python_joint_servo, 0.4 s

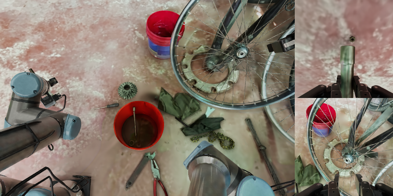R joints 45 -126 110 -95 -71 118, 379 -375 428, 47 0 -88, 31 -93 17, 34. L joints 75 -86 144 -169 -62 -44, 468 450 80, 42 37 -83, -57 82 8, 26. Camera 78 5 765, 42 -4 -91, -5 -100 2
right.servo_j([0.786, -2.194, 1.922, -1.667, -1.233, 2.057])
right.gripper.move(0.034)
left.servo_j([1.301, -1.498, 2.514, -2.946, -1.078, -0.761])
left.gripper.move(0.026)

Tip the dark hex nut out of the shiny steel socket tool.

left.servo_j([1.434, -1.455, 2.268, -2.610, -1.331, -0.484])
left.gripper.move(0.000)
